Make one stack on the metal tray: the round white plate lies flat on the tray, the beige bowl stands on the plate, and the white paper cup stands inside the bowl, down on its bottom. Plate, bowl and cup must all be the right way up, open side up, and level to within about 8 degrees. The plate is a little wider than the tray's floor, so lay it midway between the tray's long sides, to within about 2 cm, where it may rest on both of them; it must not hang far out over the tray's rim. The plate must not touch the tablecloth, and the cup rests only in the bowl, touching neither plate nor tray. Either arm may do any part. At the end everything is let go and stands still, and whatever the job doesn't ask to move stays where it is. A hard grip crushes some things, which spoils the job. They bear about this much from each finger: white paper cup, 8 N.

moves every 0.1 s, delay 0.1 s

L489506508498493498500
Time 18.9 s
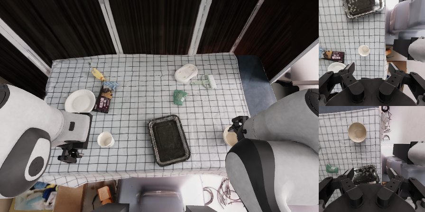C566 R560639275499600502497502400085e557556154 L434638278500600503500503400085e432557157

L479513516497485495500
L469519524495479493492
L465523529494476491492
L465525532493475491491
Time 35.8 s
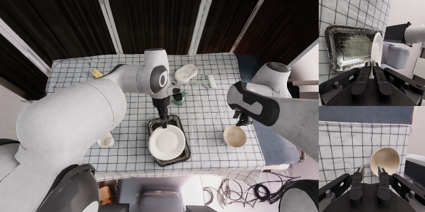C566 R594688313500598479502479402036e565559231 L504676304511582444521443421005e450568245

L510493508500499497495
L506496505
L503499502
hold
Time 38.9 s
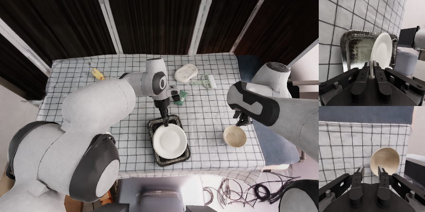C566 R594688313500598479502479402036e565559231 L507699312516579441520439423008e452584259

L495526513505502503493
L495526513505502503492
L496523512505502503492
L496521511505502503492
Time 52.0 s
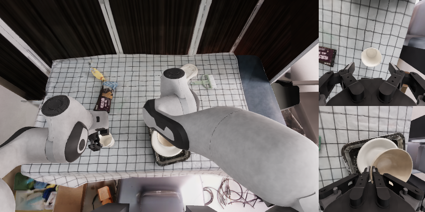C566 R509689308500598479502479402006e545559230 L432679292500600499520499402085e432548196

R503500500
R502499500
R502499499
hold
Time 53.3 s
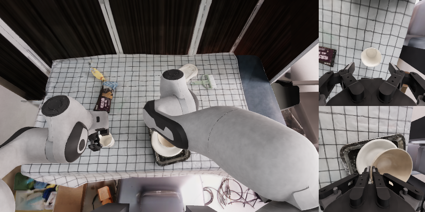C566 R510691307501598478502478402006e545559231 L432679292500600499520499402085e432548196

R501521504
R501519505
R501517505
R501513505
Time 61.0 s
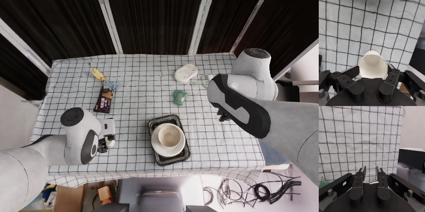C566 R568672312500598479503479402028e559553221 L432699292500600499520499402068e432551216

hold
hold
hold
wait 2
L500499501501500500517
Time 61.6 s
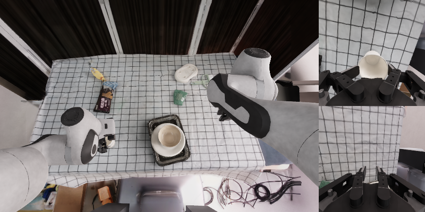C566 R568672313500598479503479402028e559553221 L432699292500600499520499402068e432551216

L500498501501500500517
L500495500500500500514
L500491499500500500506
L500486498
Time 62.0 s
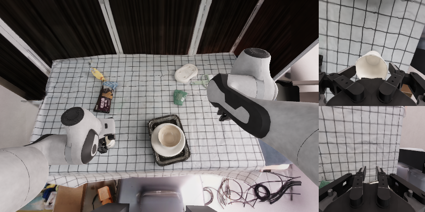C566 R568672313500598479503479402028e559553221 L432699293500600500520500402085e432551217

L500482497
L500477495
L500472493
L500471492
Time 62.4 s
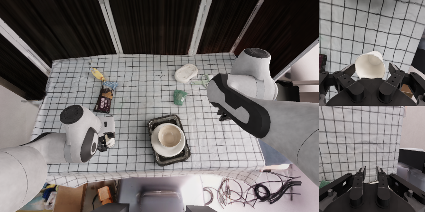C566 R568672313500598479503479402028e559553221 L432697294500600501520501402085e432550215

L500471491
L500476491
L500481491
L500485492
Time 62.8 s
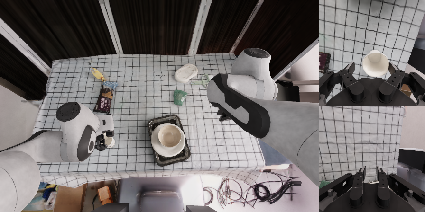C566 R568672313500598479503479402028e559553221 L432692294501600500520500402085e432549211

L499488491
L499489491
L499489491
L499490493
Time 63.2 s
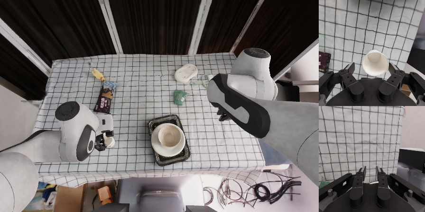C566 R568672313500598479503479402028e559553221 L433691294501600500520500402085e432549209

L499492494
L499496495
L499499497
hold
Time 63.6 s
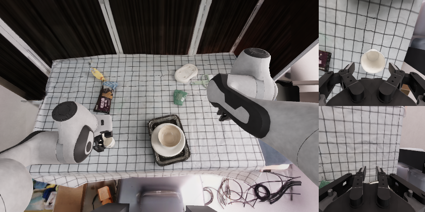C566 R568672313500598479503479402028e559553221 L433689292501600500520500402085e432548206

L499502501
L500502502
L500502502
L500502502
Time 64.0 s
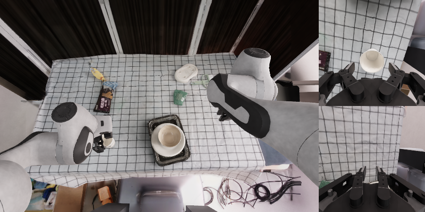C566 R568672313500598479503479402028e559553221 L432689292500600500520500402085e432548205

L500502502
L500502502
L500502502
L500502502
L501507502
L502511502
L502514503
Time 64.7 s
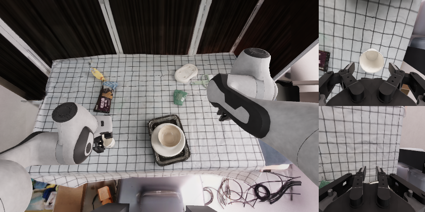C566 R568672313500598479503479402028e559553221 L432689291500600499520499402085e432548206

L503516504
L503515504
L502515504
L502513504
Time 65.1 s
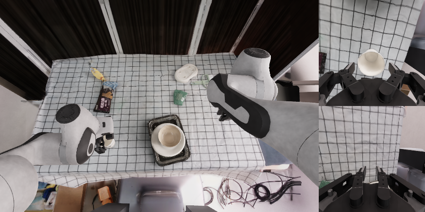C566 R568672313500598479503479402028e559553221 L432693291500600499520499402085e432549210

L502512504
L502511504
L502510503
L502511503
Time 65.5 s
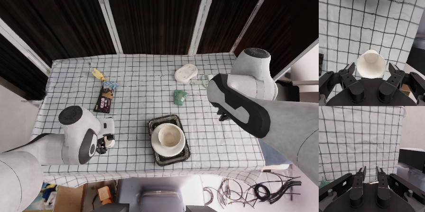C566 R568672313500598479503479402028e559553221 L432696291500600498520498402085e432550213

L502510503
L502507503
L502505503
L502502504
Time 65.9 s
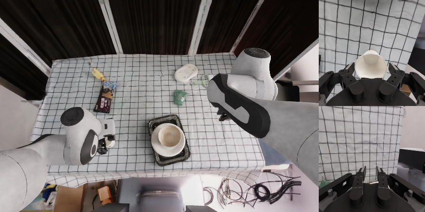C566 R568672313500598479503479402028e559553221 L432699291500600498520498402085e432550215

L502501504
L502501504502500500482
L502501504502500500482
L502501503501500500486
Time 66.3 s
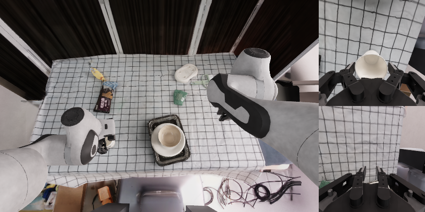C566 R568672313500598479503479402028e559553221 L432699291500600499520499402077e432550216

L502501501501500500495
L502501501
hold
hold
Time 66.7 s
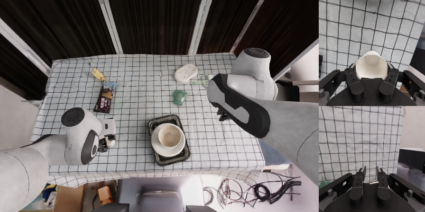C566 R568672313500598479503479402028e559553221 L433699292500600500520500402068e432551216

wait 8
L504477499
L509454499
L520436499
L530424499
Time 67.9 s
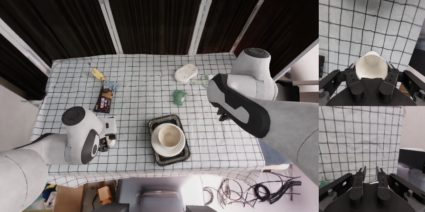C566 R568672313500598479503479402028e559553221 L435695293500600500520500402068e433550213

L539437498
L544455496
L546473494
L533486494
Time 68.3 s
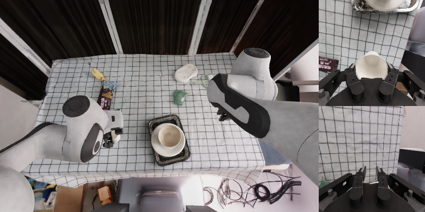C566 R568672313500598479503479402028e559553221 L444680294500600502520502402068e433548199

L534492496497500499500
L537494497497499499500
L544494499497499499500
L536496499497499499500
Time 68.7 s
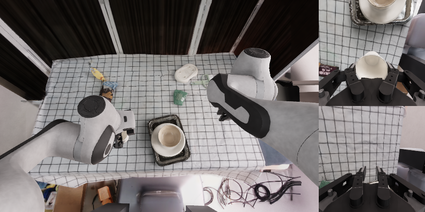C566 R568672313500598479503479402028e559553221 L457677293499600503519503402068e435548197

L538497500496499499500
L540498501496499499500
L545498502496499499500
L537498501496499499500
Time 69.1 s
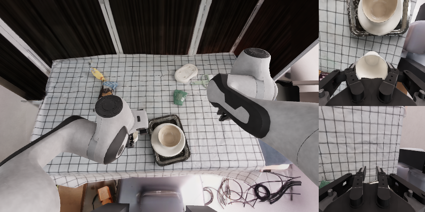C566 R568672313500598479503479402028e559553221 L468677293499600503519503402068e437548199

L538498501496499499500
L540498501496499500500
L546498502497499500500
L537498501497500500500
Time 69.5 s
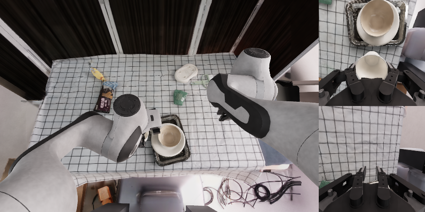C566 R568672313500598479503479402028e559553221 L480677294500600503520503402068e439548203

L538498502497500500500
L538498503497500501500
L540498503497500501500
L533498503497500501500
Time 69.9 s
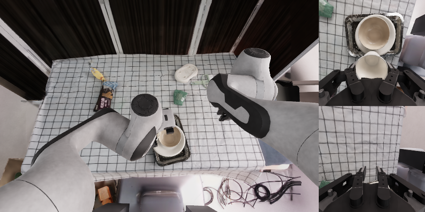C566 R568672313500598479503479402028e559553221 L490677294501600503520502402068e441549207

L530498503497500501500
L525498504497500502500
L522498504497500502500
L519498503497500502500
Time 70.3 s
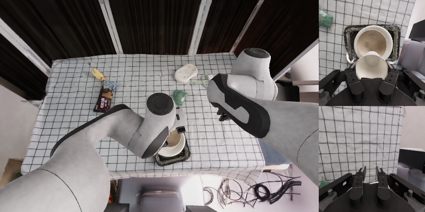C566 R568672313500598479503479402028e559553221 L502677294502600502520502402068e444550211

L516498503498500502500
L513497503498500502500
L511497502498500502500
L510497502498500502500
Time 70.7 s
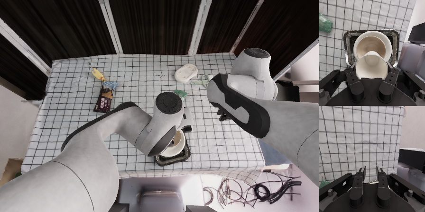C566 R568672313500598479503479402028e559553221 L507677295502600502520501402068e446551214

L509497502498501502500
L509497502498501502500
L506497501498501502500
L503497501498500502500
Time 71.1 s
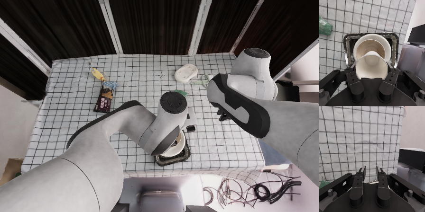C566 R568672313500598479503479402028e559553221 L510677295502600502520501402068e446552215

L501496501498500502500
L499496501498500503500
L499496501498500503500
L499496501498500502500
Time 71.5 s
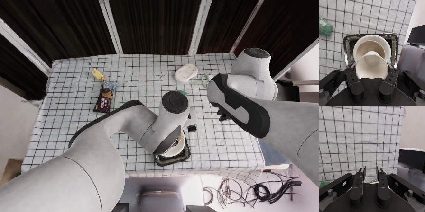C566 R568672313500598479503479402028e559553221 L510677295502600501520501402068e447552216

L500497501
L500498501
hold
hold
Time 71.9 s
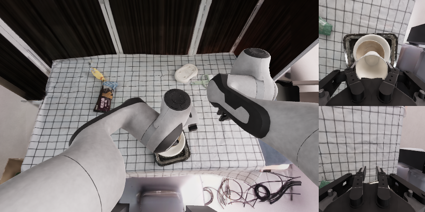C566 R568672313500598479503479402028e559553221 L511676295500600500520500402068e447552216

hold
hold
hold
hold
hold
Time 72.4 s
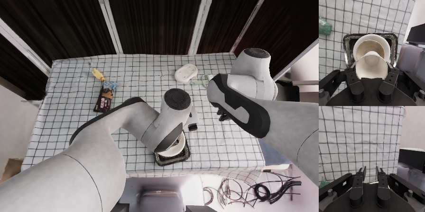C566 R568672313500598479503479402028e559553221 L510676295500600500520500402068e447552217

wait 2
L501514503
L502526505
L504533507
L506535508
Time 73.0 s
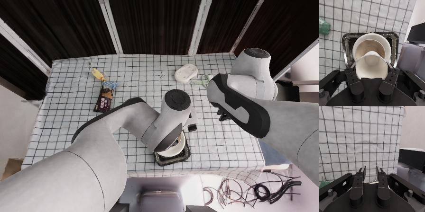C566 R568672313500598479503479402028e559553221 L510679295499600499520499402068e447553219

L505531508
L504525507
L503519507
L502515507
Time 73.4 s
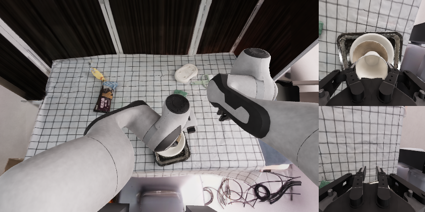C566 R568672313500598479503479402028e559553221 L511688296499600498519498402068e449555225

L502512507
L502510506
L502510506
L502510505
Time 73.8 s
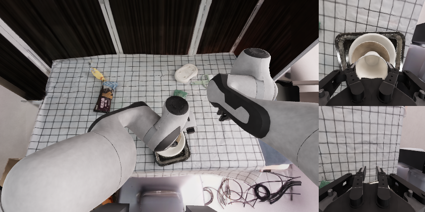C566 R568672313500598479503479402028e559553221 L511691296499600498519498402068e450557227

L502510505
L502508505
L502506505
L502504505
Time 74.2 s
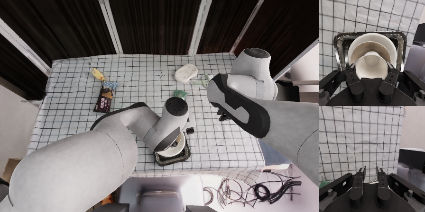C566 R568672313500598479503479402028e559553221 L511693296499600498520498402068e451557229

L502503505
L501502503
L501501501
hold
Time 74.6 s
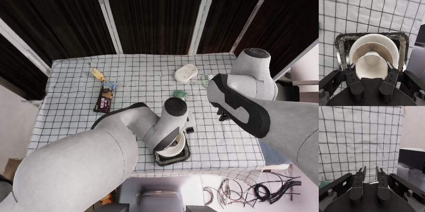C566 R568672313500598479503479402028e559553221 L511694297500600499520499402068e451558229

hold
hold
hold
L499500500500500500518
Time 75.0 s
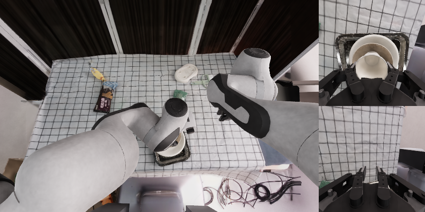C566 R568672313500598479503479402028e559553221 L512694297500600500520500402068e451558229

L499500500500500500518
L499500499500501500514
L499500499500501500506
hold
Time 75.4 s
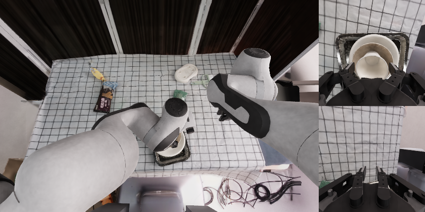C566 R568672313500598479503479402028e559553221 L511694298500600500520500402085e451558229

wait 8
L500482500
L500466500
L500450500
L499439498
